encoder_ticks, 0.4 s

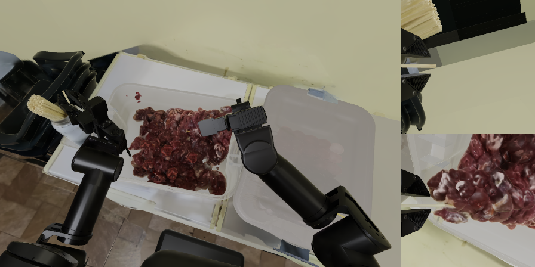R joints -52 -14 64 -92 68 32 81, 580 5 196, 59 3 -80, 69 49 53, 19. L joints 4 21 8 -108 10 21 65, 427 588 263, 36 93 7, 90 -34 -27, 24. Camera 155 26 862, 41 13 -90, 29 -96 0
1456,1883,2778,1000,2816,2411,2967,19,2093,2284,2136,822,2166,2291,2790,24

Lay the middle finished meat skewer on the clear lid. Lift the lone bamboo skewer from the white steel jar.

1456,1885,2779,1001,2816,2411,2967,0,2090,2284,2136,824,2166,2291,2790,0
